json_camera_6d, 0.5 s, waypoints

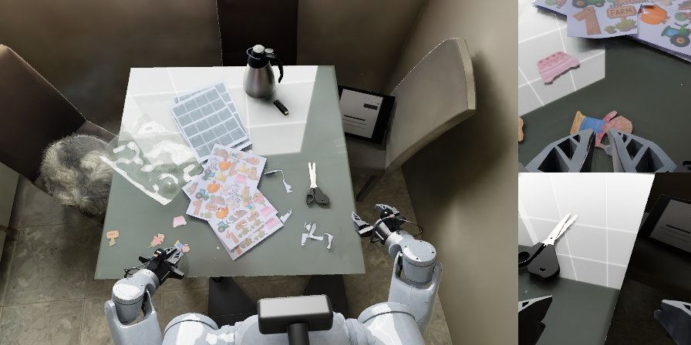R 347 128 1091, -27 -45 85, 95 -29 14, 79. L -271 258 1106, 29 -31 91, 92 36 -17, 9. Camera 1146, -1 -41 -91
{"right": {"position": [0.347, 0.128, 1.091], "rotation": [-0.178, -0.846, -0.502, 0.948, -0.285, 0.144], "gripper": 0.079}, "left": {"position": [-0.271, 0.258, 1.106], "rotation": [0.277, -0.879, -0.388, 0.916, 0.364, -0.171], "gripper": 0.009}}

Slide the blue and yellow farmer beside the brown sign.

{"right": {"position": [0.347, 0.128, 1.091], "rotation": [-0.178, -0.846, -0.502, 0.948, -0.285, 0.144], "gripper": 0.079}, "left": {"position": [-0.267, 0.256, 1.114], "rotation": [0.277, -0.881, -0.385, 0.916, 0.363, -0.171], "gripper": 0.009}}
